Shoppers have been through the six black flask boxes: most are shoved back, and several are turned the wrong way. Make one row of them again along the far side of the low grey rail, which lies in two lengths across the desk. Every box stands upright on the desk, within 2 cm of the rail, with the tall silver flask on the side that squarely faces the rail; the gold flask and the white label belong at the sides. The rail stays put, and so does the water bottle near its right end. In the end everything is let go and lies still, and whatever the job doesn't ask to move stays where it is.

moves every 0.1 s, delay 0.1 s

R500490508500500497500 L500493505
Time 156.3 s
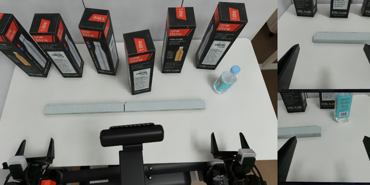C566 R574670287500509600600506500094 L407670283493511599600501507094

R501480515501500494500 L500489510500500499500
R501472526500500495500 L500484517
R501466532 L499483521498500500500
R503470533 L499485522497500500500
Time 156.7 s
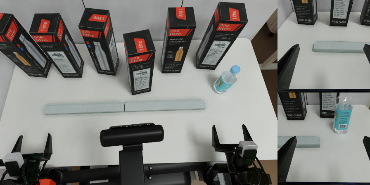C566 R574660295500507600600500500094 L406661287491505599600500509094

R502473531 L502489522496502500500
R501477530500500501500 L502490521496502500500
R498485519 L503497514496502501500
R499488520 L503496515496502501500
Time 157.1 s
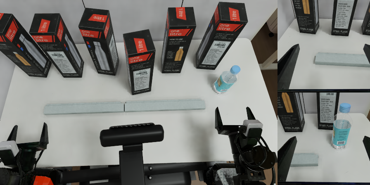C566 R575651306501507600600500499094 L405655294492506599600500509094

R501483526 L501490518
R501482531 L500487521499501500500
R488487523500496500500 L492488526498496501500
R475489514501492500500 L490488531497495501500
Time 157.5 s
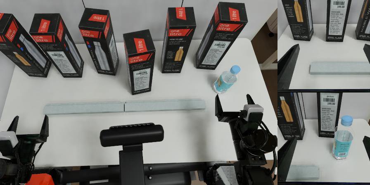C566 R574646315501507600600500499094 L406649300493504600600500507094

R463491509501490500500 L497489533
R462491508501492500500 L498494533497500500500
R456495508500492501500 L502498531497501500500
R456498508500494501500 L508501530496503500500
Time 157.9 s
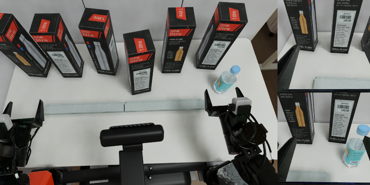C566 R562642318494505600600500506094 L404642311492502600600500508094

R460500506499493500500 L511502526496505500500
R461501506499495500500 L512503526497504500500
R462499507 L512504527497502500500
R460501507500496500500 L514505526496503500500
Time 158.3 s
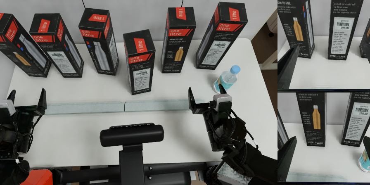C566 R547642320490505599600500510094 L407640320494502600600499506094

R461501506500496499500 L515507526496503501500
R462500507 L514507527497502501500
R462500507 L514509526497502501500
R461501507499497500500 L513509526497502501500
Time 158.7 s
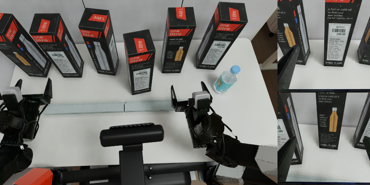C566 R533642323488505599599499512094 L411639329496503600600499504094

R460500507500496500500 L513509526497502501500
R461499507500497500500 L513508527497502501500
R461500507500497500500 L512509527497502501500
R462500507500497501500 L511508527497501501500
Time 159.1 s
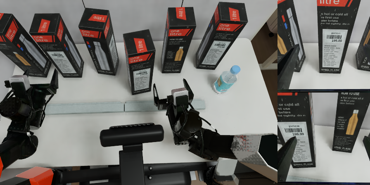C566 R519642325484506599599499516094 L414639339498503600600499502094

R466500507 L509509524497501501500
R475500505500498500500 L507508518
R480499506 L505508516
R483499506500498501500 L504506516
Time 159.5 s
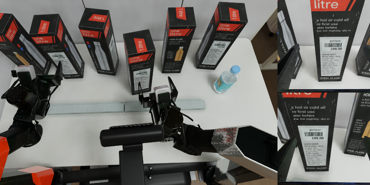C566 R509642327482505598598499518094 L416640346498504600600499502094

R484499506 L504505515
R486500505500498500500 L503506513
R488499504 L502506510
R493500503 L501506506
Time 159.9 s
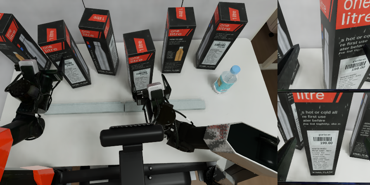C566 R504642329481505598598499520094 L417640350499504600600499501094

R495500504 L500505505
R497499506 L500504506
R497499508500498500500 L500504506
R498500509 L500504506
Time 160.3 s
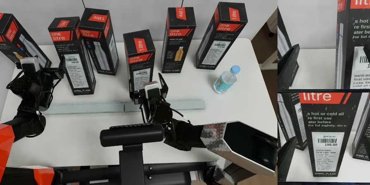C566 R501642330478505597598499522094 L417641352499504600600499501094

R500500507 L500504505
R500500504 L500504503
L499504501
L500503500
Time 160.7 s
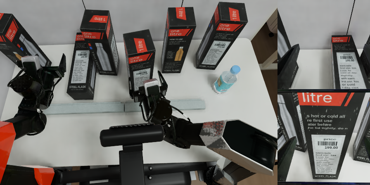C566 R501642331478505597598499522094 L417641353499504600600499501094

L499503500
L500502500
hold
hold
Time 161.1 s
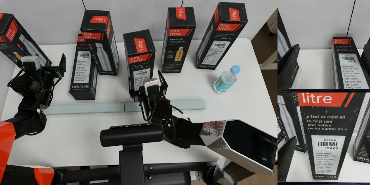C566 R501642332478505597598499522094 L417641353499505600600500501094

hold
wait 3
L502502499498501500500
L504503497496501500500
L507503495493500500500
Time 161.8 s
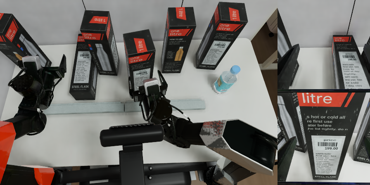C566 R501642332478505597598499522094 L417644353499509600600500501094

L510502494491500500500
L513500492489501499500
L514501491488501499500
L515502492488501500500
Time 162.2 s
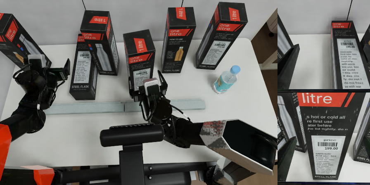C566 R501642332478505597598499522094 L421648351498527596600501502094

L515503493487502500500
L515506494486502500500
L514507495486501500500
L515511496485500500500
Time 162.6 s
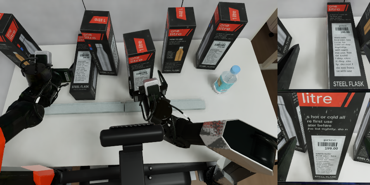C566 R501642332478505597598499522094 L425651348499546589600501501094

L515515496483500500500
L516518498481501500500
L516520500481501501500
L516524502481501501500
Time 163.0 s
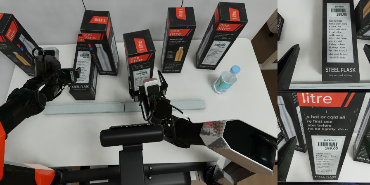C566 R501642332478505597598499522094 L429656346499566575600500502094

L515527502480501501500
L510520503487501501500
L508517505491501500500
L508517504491500500500
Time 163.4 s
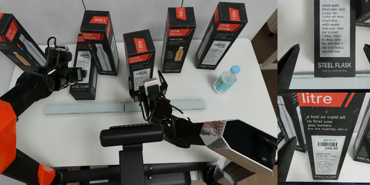C566 R501642332478505597598499522094 L433664347500579561600500500094

L506515505491500500500
L505513504494500500500
L503511504496500500500
L503509503
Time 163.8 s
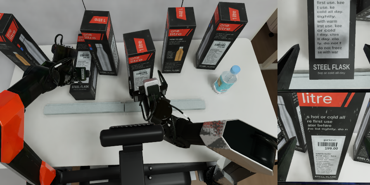C566 R501642332478505597598499522094 L435668348500584554600500500094

L502508504497500500500
L502508504
L501508504498500500500
L501507503498500500500
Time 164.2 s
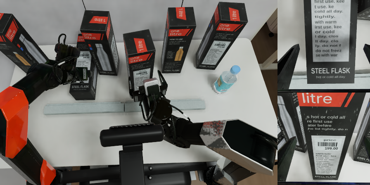C566 R501642332478505597598499522094 L435671349500586551600500500094

L500504502
L500501502
hold
hold
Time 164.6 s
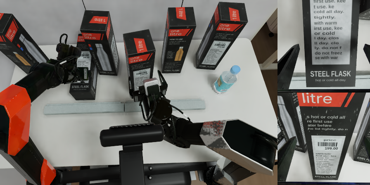C566 R501642332478505597598499522094 L435672350500586551600500500094

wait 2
R499500504 L500504501500499499500
R498499509500501500500 L500509503
R498500511 L500511505
R498500512 L500512504
R499500510 L500512505
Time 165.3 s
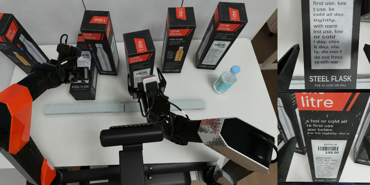C566 R500642335478505597598499522094 L435675351500586551600500501094

R499500510 L500512506
R499500509 L500512506
R499500509 L500512505
R499500515 L500512505
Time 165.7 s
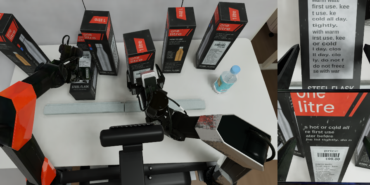C566 R499642339479505598598499522094 L436678354500586551600499501094

R498500521 L500512505
R498501525 L500512505
R497501525 L500512505
R498500517 L500512505
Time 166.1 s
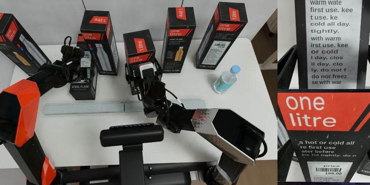C566 R498642347478505597598499522094 L436682356500586551600499501094

R498500510 L500512506
R499499504500500501480 L500509503499500500480
R500499501500500501480 L500505501499500500480
R500500500500500500486 L500503500499500500485
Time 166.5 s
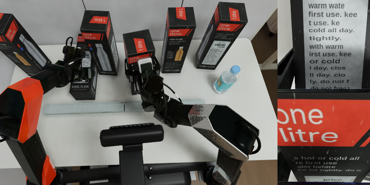C566 R497642350479505598598500521089 L436684357500586551600499501090

R500500500500500500486 L500503500499500500485
R500500500500500500486 L500503500500500500485
R500496500 L500499500
R500491500 L500494500
R500487500 L500488500
R501482499 L500482499
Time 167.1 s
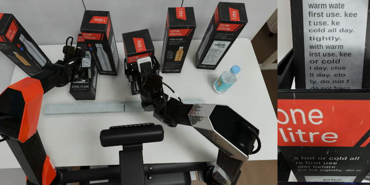C566 R497641350478507597598498522089 L436684357500587550600499501090

R502479499 L499476500
R502474499502501503490 L500469502
R502475499503501504490 L501474504504499499490
R503477499504501505490 L502480508506499498490
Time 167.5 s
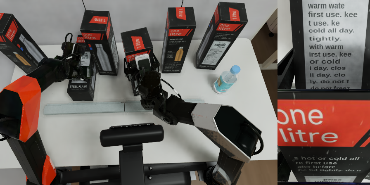C566 R497640350479511597597496522089 L435680355499589545600500501090

R503481499504501505490 L501485506505500499490
R502483499504500504490 L501486505505500499490
R502483499504500504490 L501486506505500498490
R502483498504501504490 L501486506506500498490
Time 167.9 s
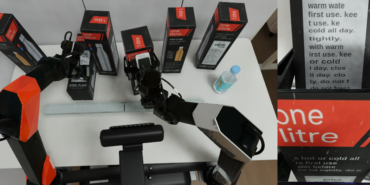C566 R497638350479509597598497522089 L435679355500589545600500501090

R502486498503501503490 L501487505505499499490
R502491500 L500491503503499500490
R500496500 L501496501
hold
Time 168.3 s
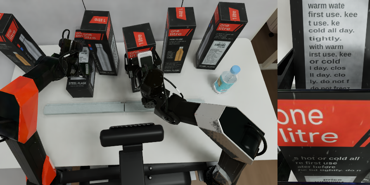C566 R497635350479507598598499521089 L435676357500587549600500501090

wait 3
R500498492500498500490 L496498493
R500496485500496500490 L493497486
R500495480500495500490 L487495476
R499495480500495501490 L483492470501501499490
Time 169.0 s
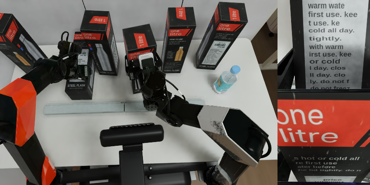C566 R498633346476506597597499524089 L433676352499588548600500501090

R498498486500496500490 L485491477
R498501487500496500490 L484490476502502499490
R498502485500496500490 L483492473503504499490
R498502483499496499490 L480494468501504499490
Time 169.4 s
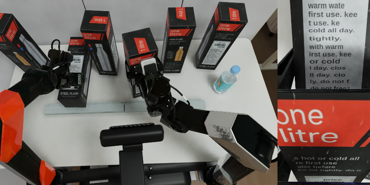C566 R498633341472506596596499528089 L428675342502588548600500497090

R498501480499495500490 L479492468501506499490
R499501478500495500490 L479491469502509499490
R499502478500495499490 L480493470502508499490
R498502473500494499490 L478494470502509499490
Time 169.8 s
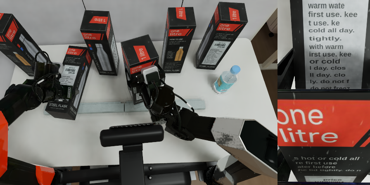C566 R498632333466506594594499534089 L422674329508588547599500484090

R498502467500492500490 L478495469502513499490
R498501463499491500490 L478496471502513499490
R499501463499492500490 L479497474501512499490
R499502463500492500490 L482497479501511499490
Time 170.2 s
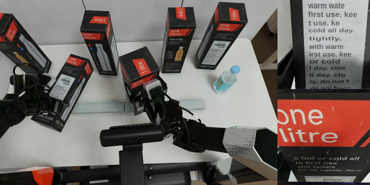C566 R498632320457506590590499543089 L416673318518587545593500462090

R498503463500492499490 L484499481500511499490
R497503463499491499490 L486500483500511498490
R497502463499490499490 L487501485499511498490
R497505467500490499490 L488502487499511498490
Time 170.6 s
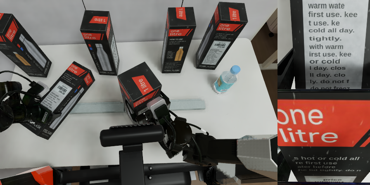C566 R497632306447506584585499553089 L411672311526587542583502444090

R497508472500491499490 L489502488498511498490
R497512478500491499490 L490503489498511497490
R497513482500491499490 L491504490498511497490
R497512489500491499490 L493504491497511496490
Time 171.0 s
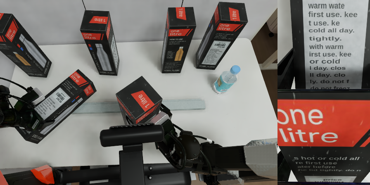C566 R497634297437505578578500563089 L407672306533587537570503429090

R497509494500491499490 L494505491497512496490
R498507500500492499490 L495505491497513496490
R500506504499492499490 L495506491496514496490
R499505506499492499490 L497506491496515495490
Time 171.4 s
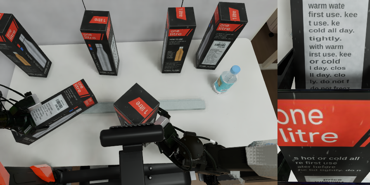C566 R495637295426505568568499574089 L405673302538588528552504415090

R498505508500492499490 L498506492496515495490
R496505508500491499490 L499507492495515495490
R496506509499491499490 L500508492495515495490
R496506509499492499490 L501510492495515495490
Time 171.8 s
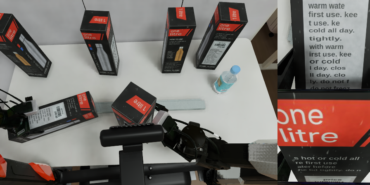C566 R493637297417506556556500583089 L403674300543588518529505404090

R496505509500492499490 L503511492495516495490
R495504506500492499490 L505512492495514495490
R496503506500493500490 L507513492495512495490
R496503504500493500490 L509515492495509495490
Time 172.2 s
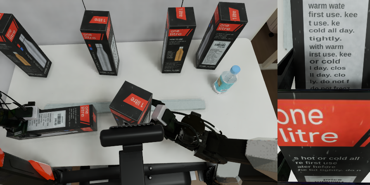C566 R491638298411506545545500589089 L402678298545589508508504400090

R496503504500494499490 L509515493495505495490
R497502503499496499490 L508512494495503495490
R498504503 L507510494495502495490
R499507502 L507510494495500495490
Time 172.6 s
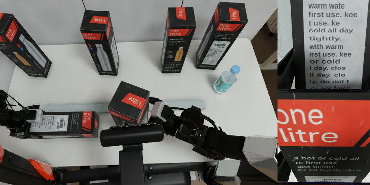C566 R490639299409507540540500592089 L403682298546589504503503400090

R499510501 L506510495496500496490
R500511500 L505511495496500496490
R500510500 L505511495496500497490
R499508501 L505509495496500497490
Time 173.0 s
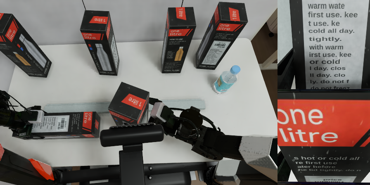C566 R491641299409507540540500592089 L403684298547588504503503400090

R499505501500500500514 L504506495497500497514
R500505501500500500506 L504505496497500497505
R500505500 L504505495496500497500
R499515500497500495500 L505504494495500496500
